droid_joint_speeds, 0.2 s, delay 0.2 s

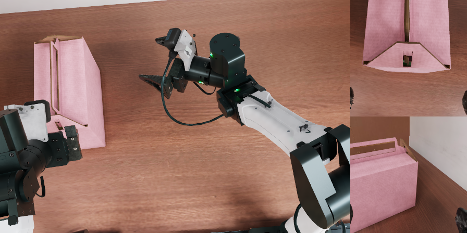R joints 23 103 62 29 -42 -7, 412 55 245, 40 90 -17, 91 -41 -2, 96. L joints 9 53 59 -60 5 3, 241 273 250, 58 1 -81, 7 -100 3, 95. Camera 38 20 909, 33 -1 -94, -7 -100 -1

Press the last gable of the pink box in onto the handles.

[0.00, 0.00, 0.00, 0.00, 0.00, 0.00, 0.00, 0.06, -0.09, 0.05, -0.16, 0.04, 0.05, 0.00]
